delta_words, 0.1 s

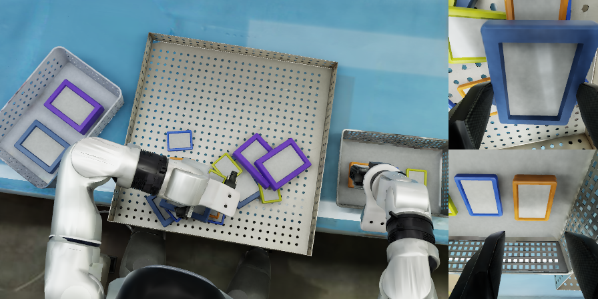R 277 901 131, 5 94 33, -99 1 11, 50. L -65 923 85, -9 99 -8, -34 -11 -93, 65. Camera 966, 0 98 19, 100 0 0

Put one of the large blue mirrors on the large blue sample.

R right 0 tipaway 0 open 1 L up 3 tipaway 0 close 14
